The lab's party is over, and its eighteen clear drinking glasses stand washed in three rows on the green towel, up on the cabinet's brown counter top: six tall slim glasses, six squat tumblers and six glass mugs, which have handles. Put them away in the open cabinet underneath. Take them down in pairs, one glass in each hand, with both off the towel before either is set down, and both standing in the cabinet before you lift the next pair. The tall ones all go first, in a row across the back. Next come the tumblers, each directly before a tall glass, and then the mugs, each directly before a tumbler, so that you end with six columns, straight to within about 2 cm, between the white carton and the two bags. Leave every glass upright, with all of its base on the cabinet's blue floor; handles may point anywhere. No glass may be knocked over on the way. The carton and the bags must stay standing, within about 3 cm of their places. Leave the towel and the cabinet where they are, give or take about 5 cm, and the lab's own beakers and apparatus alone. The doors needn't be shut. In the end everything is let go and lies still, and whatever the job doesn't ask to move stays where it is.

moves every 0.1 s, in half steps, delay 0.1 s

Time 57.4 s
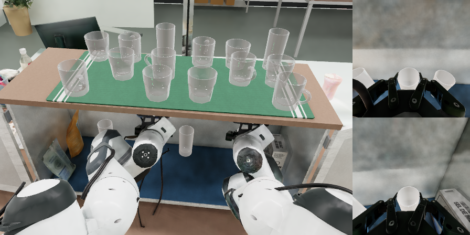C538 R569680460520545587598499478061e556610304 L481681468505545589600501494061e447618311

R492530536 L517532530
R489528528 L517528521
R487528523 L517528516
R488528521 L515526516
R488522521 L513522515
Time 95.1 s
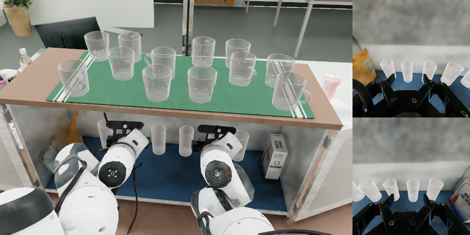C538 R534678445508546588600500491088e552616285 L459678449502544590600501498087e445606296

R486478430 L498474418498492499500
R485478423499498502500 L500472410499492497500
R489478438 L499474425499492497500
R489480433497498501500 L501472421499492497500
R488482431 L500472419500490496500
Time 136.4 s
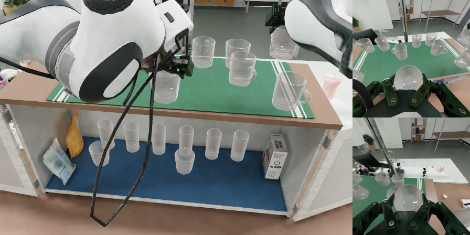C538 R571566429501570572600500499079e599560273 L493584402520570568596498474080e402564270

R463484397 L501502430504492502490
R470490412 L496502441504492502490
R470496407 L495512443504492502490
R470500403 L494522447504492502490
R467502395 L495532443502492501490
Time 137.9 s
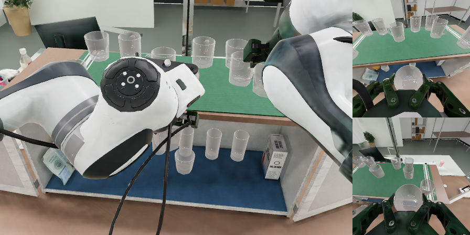C538 R551571391503570572600499498079e594574244 L496605382514571569598501479080e400573254

R480554434 L499546497504498495490
R476570436 L498554499504498495490
R482556448503502503490 L498540499
R483560459 L497542503503498497490
R485564471507500503490 L498544505506498496490
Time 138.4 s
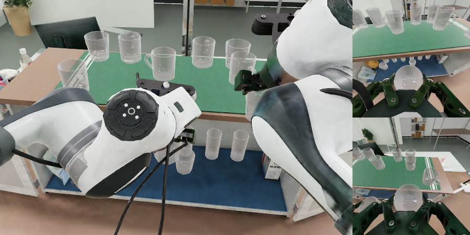C538 R547583380504571570600498497079e594580234 L495618382514571569598501479080e401574253

R485576475505500504490 L498552508506498496490
R489560480505500504490 L498540508506498496490
R492562483506500505490 L497542512505496498490
R492564488506500505490 L498542514506496496490
R492576490506498505490 L499550517506496496490
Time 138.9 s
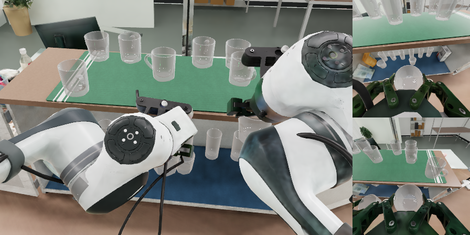C538 R545596378504571570600498496079e594584230 L494628382515571569598501478080e402575252

R494558489507500503490 L499540517506496496490
R493560490507500503490 L498542519506496496490
R493562490507500503490 L498544519506496496490
R493572492506500505490 L498550519506496496490
R495556491506500505490 L499540517505496498490
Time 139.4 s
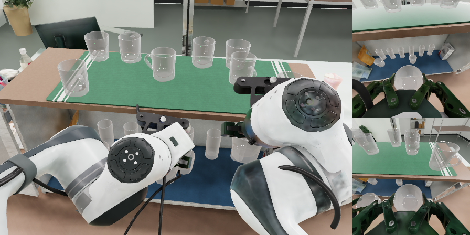C538 R543613379504571570600498496079e593588228 L494640383515571569598501478080e405576253

R497556492507500503490 L497540521505496498490
R494560493507500503490 L497542525504496495490
R494570495507500503490 L497550530504496495490
R496554494507500503490 L499540526504496495490
R497556497507500503490 L497542530503496497490
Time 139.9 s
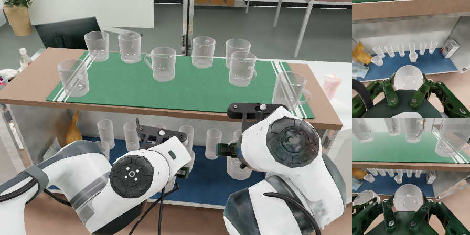C538 R542629379505571570600498496079e592590227 L492651386515571569598501478080e409578254

R496558498506500505490 L498544534503496497490
R495568502506500505490 L498550539504496495490
R495554502505500504490 L498540534502496495490
R498558510505502504490 L495540540502496495490
R498560519505502504490 L495540544502496496490
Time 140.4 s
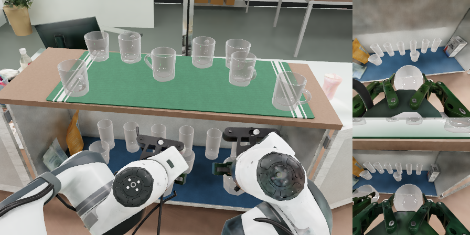C538 R541643379505570571600498496079e590592227 L491661390514570570598502479080e415580258

R499572526505502504490 L495546548502496496490
R498558523 L498538543500496496490
R502560529500502504490 L498534548500494496490
R503560537499504506490 L500532553501494494490
R504568544498504508490 L501534560501496494490
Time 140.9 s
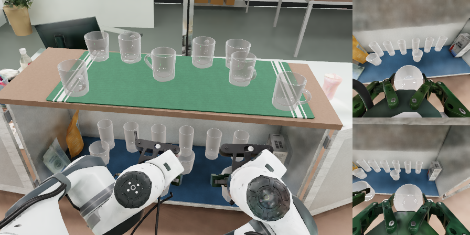C538 R542656382507568573600496494079e585594229 L488670396513570571598502480080e421582264

R502554538498504508490 L505526551501496494490
R507552547498504508490 L503524556500496496490
R508550554498504508490 L503522561
R510554564498504508490 L504524568
R504540554497502507490 L506518560500498496490
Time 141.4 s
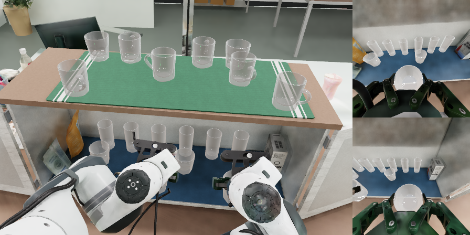C538 R546669390509568573600497491079e577593238 L486677405512569571598501482080e427583271

R507534562497504507490 L504516563
R508528570497502507490 L502514567499498497490
R513530578498502505490 L502516573
R509524566498502505490 L504510563
R512522569498502505490 L502510567501498498490
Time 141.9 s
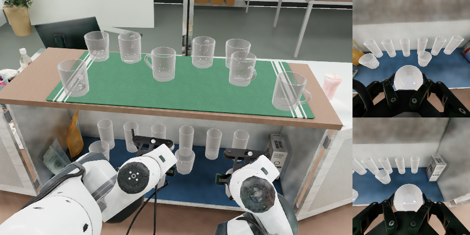C538 R551677401512568572599497487079e569592252 L484682415511570571599500485080e432585281

R514518575499502506490 L502510569
R517520583499504506490 L501514575501498498490
R512514569498502505490 L502510567
R515514573498504505490 L501512571
R516514576499502506490 L499512574502498501490
